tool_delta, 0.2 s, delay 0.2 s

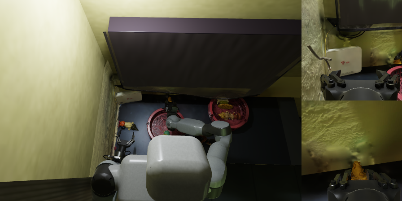R 140 1466 574, -2 60 80, 99 13 -8, 37. L -178 1335 286, 19 26 95, 98 1 -19, 89. Camera 1540, -1 93 36, 100 1 0

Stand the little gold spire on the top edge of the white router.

R506448478509500495463
